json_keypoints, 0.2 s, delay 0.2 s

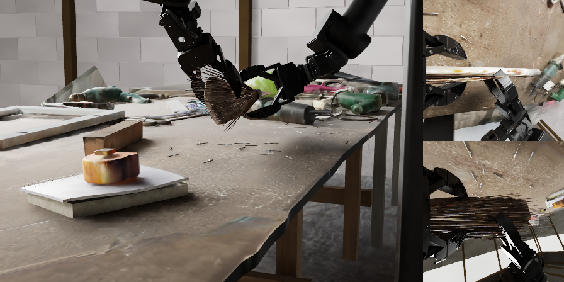R 236 -193 101, 83 46 -31, 39 -8 92, 73. L 255 -109 115, -37 -50 -78, -91 5 41, 51. Camera -23 1308 243, 21 -96 -16, -98 -21 0
{"right": {"points": [136.7, -248.2, 139.0, 218.1, -189.3, 58.7, 254.5, -196.6, 144.0]}, "left": {"points": [299.7, -48.5, 208.6, 222.7, -107.2, 129.4, 287.3, -110.6, 100.7]}}

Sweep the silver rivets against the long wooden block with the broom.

{"right": {"points": [136.6, -247.9, 139.1, 223.5, -190.2, 71.3, 249.1, -195.3, 131.2]}, "left": {"points": [297.0, -51.1, 203.7, 239.4, -111.0, 116.0, 265.2, -112.3, 104.5]}}
